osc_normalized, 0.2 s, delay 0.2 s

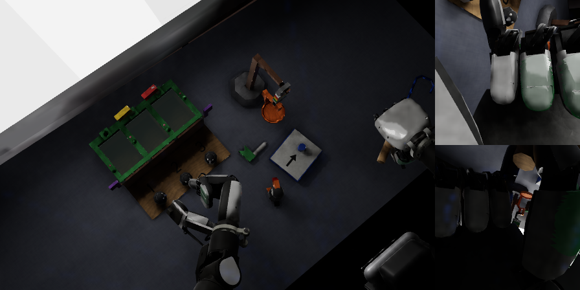R 240 -288 90, 5 25 -97, -96 28 3, 20, tips 30 95 69, 32 49 73, 19 75 5, 35 73 -7, 50 72 -24. L 435 133 80, 50 33 -80, 27 -94 -22, 40, tips 38 -111 67, 38 -46 70, 19 -76 8, 34 -74 -5, 46 -74 -24. Camera 274 178 1218, 17 -14 -97, -62 -78 0

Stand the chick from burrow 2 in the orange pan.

[0.000, 0.000, 0.000, 0.000, 0.000, 0.000, 1.00, 0.000, 0.000, 0.000, 0.000, 0.000, 0.000, 0.000, 0.000, 0.000, 0.000, 0.000, 0.000, 0.000, 0.000, 0.000, 0.067, -0.033, -0.017, -0.087, -0.069, 0.049, 0.02, 0.000, 0.000, 0.000, 0.000, 0.000, 0.000, 0.000, 0.000, 0.000, 0.000, 0.000, 0.000, 0.000, 0.000, 0.000]
